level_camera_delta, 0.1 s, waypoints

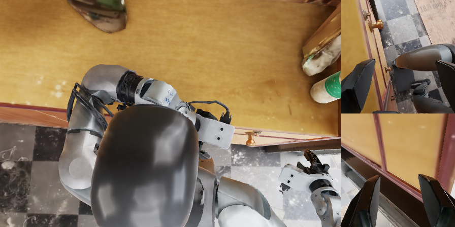R 371 724 -8, 8 78 63, 19 -63 76, 40. L 103 630 33, 57 77 -28, -37 -6 -93, 70. Camera 863, 0 99 16, 100 0 0

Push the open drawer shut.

R500472496504501501499 L500499501500500500501
